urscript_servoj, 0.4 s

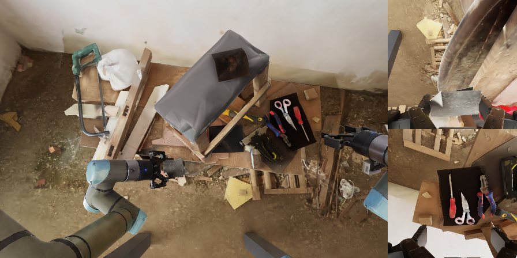R joints 57 -93 125 -145 -66 -41, 545 -458 202, 50 18 -85, -26 96 5, 88. L joints 58 -60 136 -200 -122 47, 432 114 34, 12 -70 -71, 99 7 11, 70. Camera 337 20 977, 27 1 -96, 1 -100 0
servoj([1.0013, -1.6148, 2.1870, -2.5225, -1.1459, -0.7228]) # right
rq_move(0) # right
servoj([1.0043, -1.0393, 2.3660, -3.4985, -2.1262, 0.8178]) # left
rq_move(51) # left

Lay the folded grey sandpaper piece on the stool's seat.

rq_move(1) # right
servoj([1.0140, -1.0730, 2.3986, -3.4950, -2.1322, 0.8258]) # left
rq_move(166) # left
